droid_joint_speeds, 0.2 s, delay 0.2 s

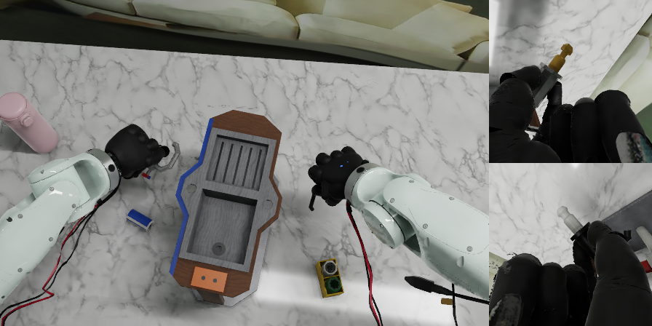R joints 15 -39 -40 -103 2 8 12, 463 -161 173, -32 39 -86, -95 -15 28, 15, tips 20 -136 184, 13 -159 181, -10 -138 116, 10 -132 107, 20 -121 92. L joints 62 -42 -49 -93 73 -24 -18, 520 208 119, -2 -10 -100, 90 -44 2, 19, tips 1 139 190, 3 169 194, -10 135 108, 3 134 100, 19 124 93. Camera 168 -31 1122, 34 3 -94, 8 -100 0

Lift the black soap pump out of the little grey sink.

[-0.09, -0.35, -0.09, 0.30, -0.08, -0.08, 0.17, 1.00, 0.000, 0.000, 0.000, 0.000, 0.000, 0.000, 0.000, 0.000, 0.000, 0.000, 0.000, 0.000, 0.000, 0.000, 0.000, -0.01, -0.12, 0.22, 0.17, 0.48, 0.20, 0.04, 1.00, 0.000, 0.000, 0.000, 0.000, 0.000, 0.000, 0.000, 0.000, 0.000, 0.000, 0.000, 0.000, 0.000, 0.000, 0.000]
